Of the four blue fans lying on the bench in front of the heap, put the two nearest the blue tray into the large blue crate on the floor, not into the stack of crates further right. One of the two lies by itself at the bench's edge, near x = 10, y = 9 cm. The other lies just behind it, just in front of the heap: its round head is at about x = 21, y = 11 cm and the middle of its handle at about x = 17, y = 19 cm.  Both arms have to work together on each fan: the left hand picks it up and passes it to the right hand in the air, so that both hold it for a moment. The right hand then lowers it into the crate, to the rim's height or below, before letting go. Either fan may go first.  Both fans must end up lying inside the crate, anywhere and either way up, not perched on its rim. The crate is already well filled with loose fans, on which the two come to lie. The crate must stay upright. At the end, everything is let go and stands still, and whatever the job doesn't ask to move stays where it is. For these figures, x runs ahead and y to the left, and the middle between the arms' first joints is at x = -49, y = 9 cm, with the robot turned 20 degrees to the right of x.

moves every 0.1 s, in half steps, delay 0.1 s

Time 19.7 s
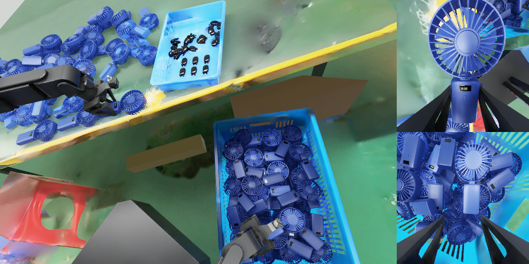C559 R497722254524594525549510413071e450651179 L386626350520598499517496401047e300563336

R459366514555480514500e471498402 L555388461484496467490
R453374512556480516500e462504418 L575410444479496462490
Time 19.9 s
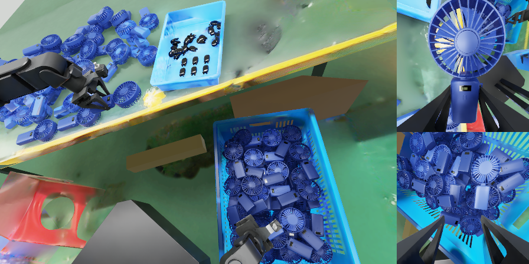C559 R492709257516588544553530421071e449650170 L390614346530595494517488402047e299560335

R449380517560484518500 L589438421476502461490
R447384516556484516500 L602456407476504461490
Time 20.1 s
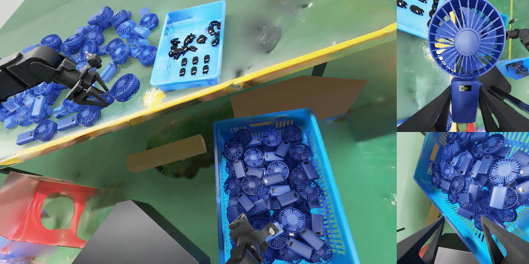C559 R486696260505576564555552435071e445651163 L399606341544589487518477404047e300560335

R445388515554484517500 L598482401474504465490
R440392522555482518500 L598488403475502463490e550574516
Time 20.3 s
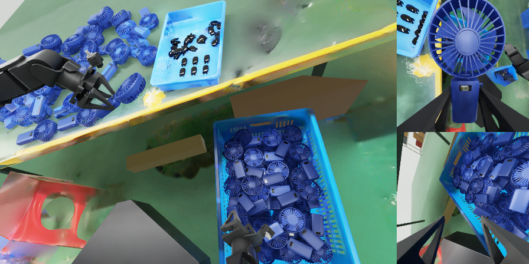C559 R480683263495561579555568451071e442652159 L410603333556580479514466407047e305563336

R432398529557482519500 L595492400475502463490e555592514
R427406531556482521500 L597496399472504459490
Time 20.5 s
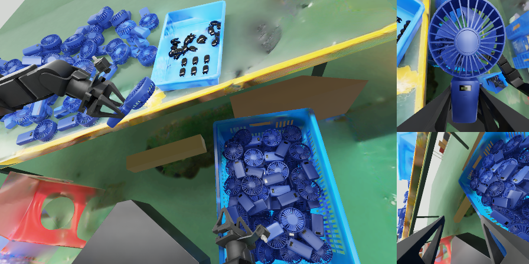C559 R474671266485541590553580472071e439653158 L420604324566570473510456411047e310570338

R425408530556482522500 L591496403475504463490
R429408532554484522500 L586496409476502465490
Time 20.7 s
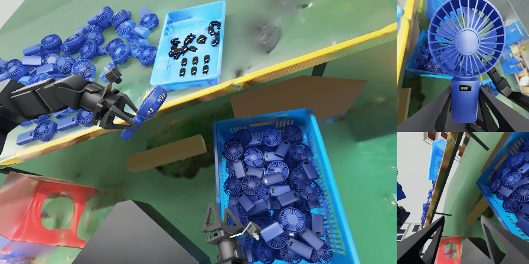C559 R468663269478525594549587489071e436656159 L428605317573560469506449414047e315578338

R428406538556482521500 L560494433481502474490e553582489
R428402545558482521500e451544577 L538492453488504484490e538570488
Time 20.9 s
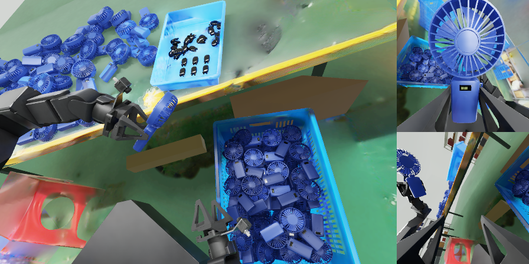C559 R458651273468498595539591515071e430661164 L439606306581546463497441419047e323587337

R434398554558482521500e454542598 L518488484491500490490
R434396556560482522500 L504482500
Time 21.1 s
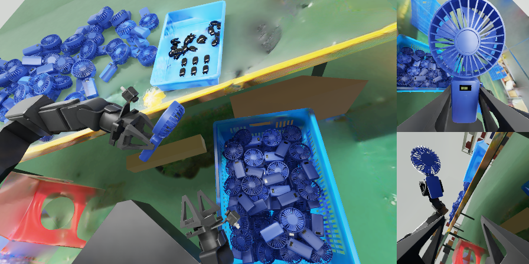C559 R451640277463474589530588538071e425665172 L442608301582542460494437423047e327595336

R437408559555482520500 L502472510
R438420562550480520500 L500478509
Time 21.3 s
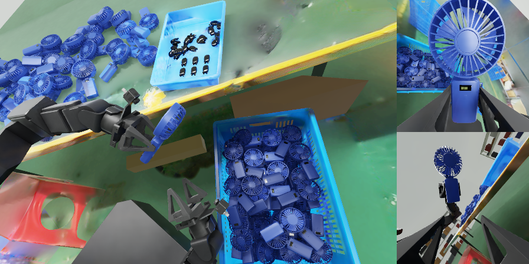C559 R444629282460452578521578558071e421669183 L442608301582541459494436423047e327595336

R458444551537484516500 L501478507
R474464539522490510500e470502577 L501478507
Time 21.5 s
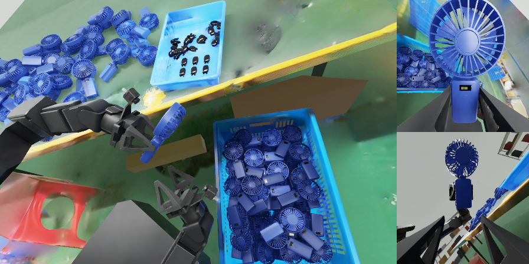C559 R438621287459437566512568573071e417670193 L442608301582541460494436423047e327595336

R492490518508496506500e479502537 L499482506
R503496508 L500488504e498504499
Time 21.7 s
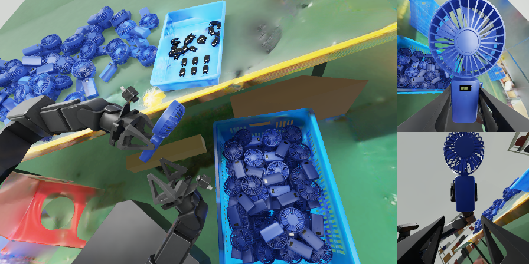C559 R435618291458432560507563577071e415670200 L442606301582540460493437423047e327595336

R509502500 L498496504
R510502498
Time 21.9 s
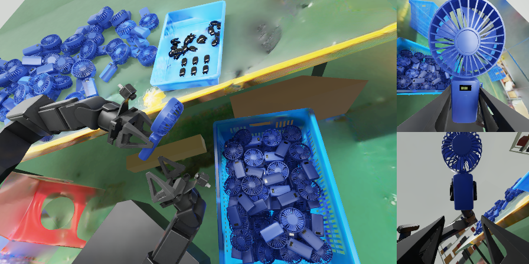C559 R434618291458431559506563578071e414670201 L442605302583539460493437423047e327595336

R510502498 L499506497
R509502500 L499506497
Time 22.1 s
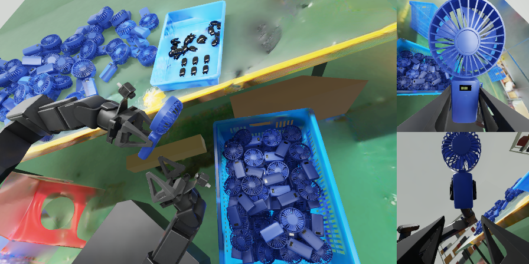C559 R434618291458431559506563578071e414670201 L442604302583539461493437422047e327595336

R506502501 L499506497
L499504497
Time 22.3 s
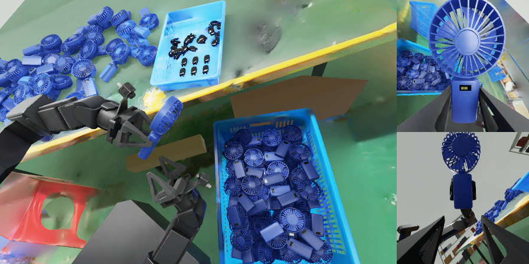C559 R435618291459431560506563577071e414670201 L442604302583539461493437422047e327595336

hold
hold
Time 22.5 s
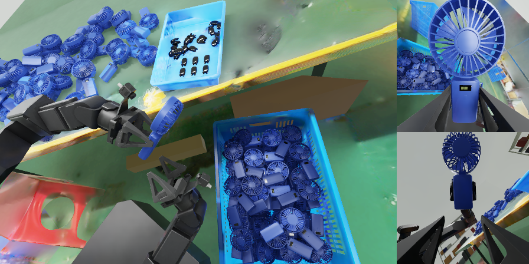C559 R435618291459431560506563577071e414670201 L442605302583539461493437423047e327595336

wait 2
R497490507
R495482515501502498500
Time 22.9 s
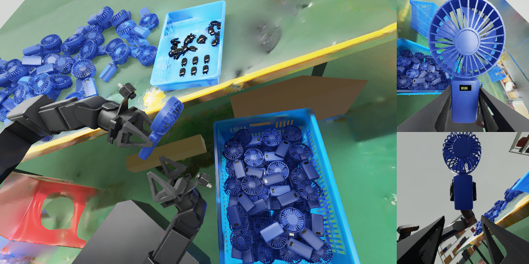C559 R435618292459431560506563578071e414670201 L442605302583539461493437423047e327595336

R485466528502502495500
R476456540503502493500
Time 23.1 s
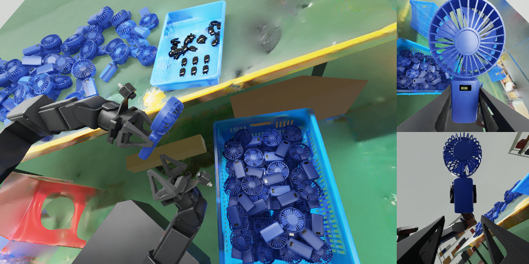C559 R436616293460431560508563577071e415670203 L442605302583539461493437423047e327595336

R470454537
R466462533
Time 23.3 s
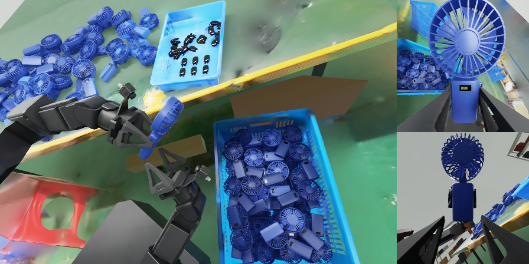C559 R436612297460431561511562577071e415669206 L442605302583539461493437423047e327595336

R470478519
R475484511e511496505
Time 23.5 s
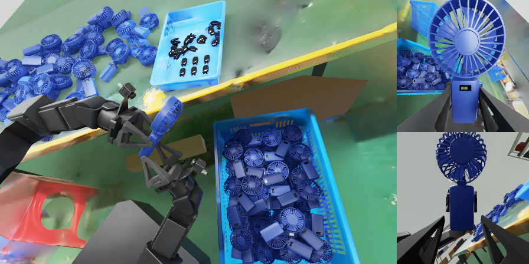C559 R434610300460431561510562578071e415668209 L442605302583539461493437423047e327595336

R480490506501498498460e512496499
R481496503500496496460
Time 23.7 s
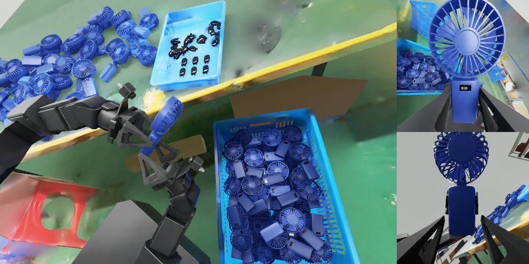C559 R432608301461430560509562578064e415668210 L442605302583539461493437423047e327595336

R493498497500498496460
R494500499498498495460
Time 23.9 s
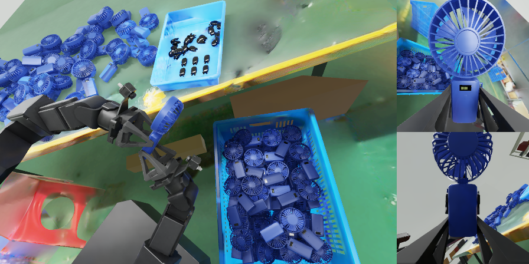C559 R432608301461430559509561578047e416668210 L442605303583540461494437422047e327595336

R494500499500500496460
R494500499500500496460
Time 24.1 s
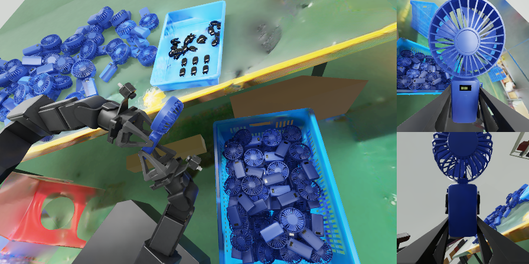C559 R432608301460430560509561578047e416668210 L442605303583539461493437422047e327595336

R496500500
R496500500
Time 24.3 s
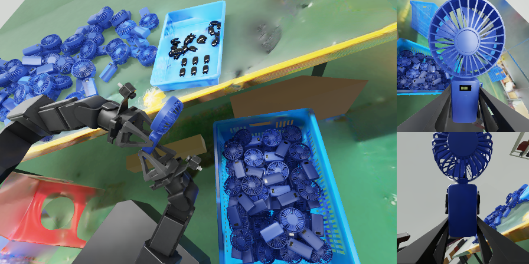C559 R432608301460430560510561578047e416668210 L442605303583539461493437422047e327595336

R496500500
R496500500
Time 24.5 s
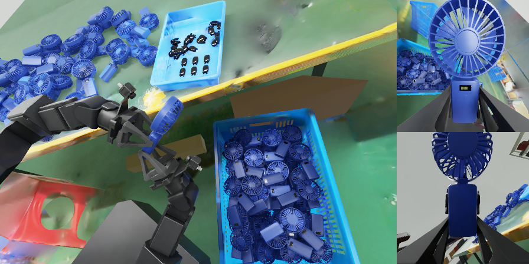C559 R432608301460430560510562578047e416668210 L442605302583539461493437422047e327595336

R496500500 L500502500500500500525
R496500500 L500500500500500500525
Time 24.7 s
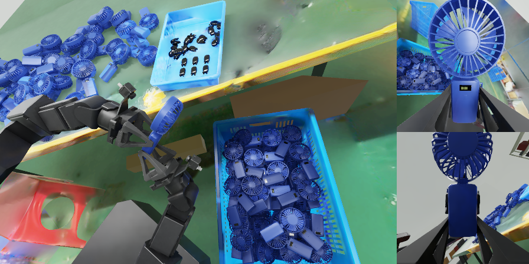C559 R432608301460430560510562578047e416668210 L442605302583539461493437422047e327595336

L500502500500500500522
R503498497
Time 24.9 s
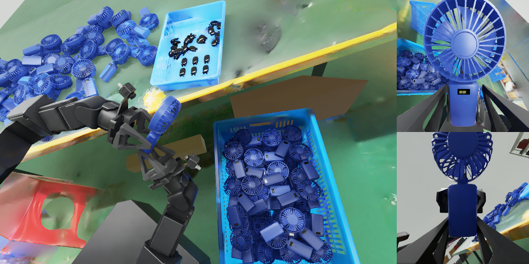C559 R431608301458431560510562578047e416668210 L443605302583539461493437423068e327595336

R503498497
R503498497
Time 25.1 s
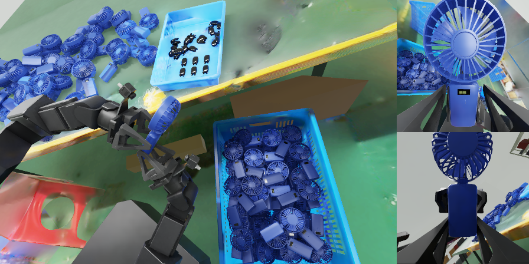C559 R430608301458431560510562578047e417668210 L443605302583539461493437423070e327595336

hold
R507508494490504498490 L491496505
R513520490480506496490 L483490510
R533542471461514485490 L462476521
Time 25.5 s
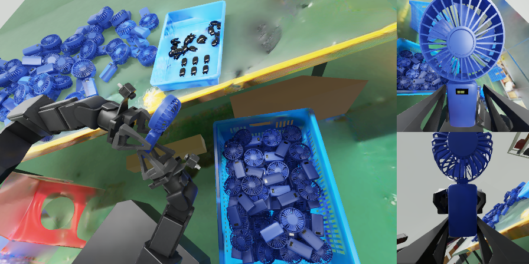C559 R431608302458434563511565575047e418668208 L442604302583539460492437423070e327595336

R549570463444522479490 L447462531e448500508
R570588455440524478490 L433448543e435500508
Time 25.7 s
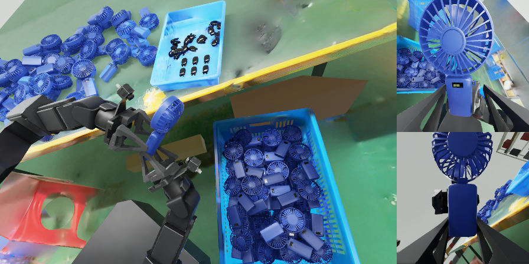C559 R432610301457443570516572568047e420668204 L441604301582540459493436423071e326595336

R575594459440524478490 L435446537
R575586463442522477490 L438460536
